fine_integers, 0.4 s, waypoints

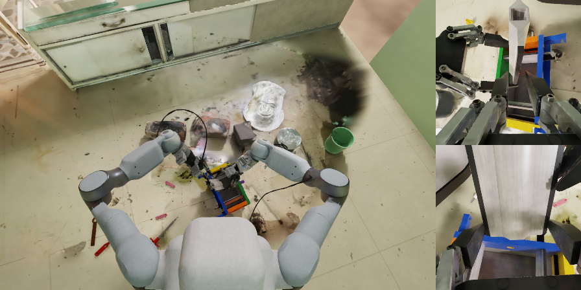R 369 -16 281, -38 64 -67, 83 55 6, 74. L 387 27 329, -38 -64 -67, -48 75 -45, 21. Camera 46 15 1509, 41 -2 -91, 0 -100 2
36865,-1636,28134,-10883,-21064,-5650,7438,38688,2722,32906,4639,-24120,8213,2132

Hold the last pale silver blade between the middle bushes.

36874,-1637,28128,-10901,-21063,-5636,6038,38013,1680,32068,4591,-24089,8226,2078
